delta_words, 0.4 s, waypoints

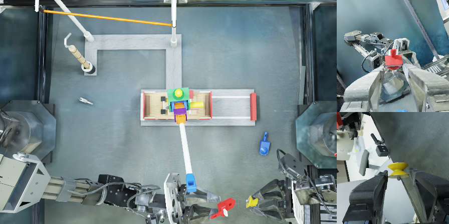R 208 707 -175, -82 52 -24, 34 77 54, 32. L 99 628 -161, 94 -35 -2, 15 46 -88, 25. Camera 857, -2 100 8, 100 2 0

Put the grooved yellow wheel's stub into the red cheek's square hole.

R left 20 up 64 near 6 tipnear 30 cw 18 tipright 4 close 32 L right 0 close 25
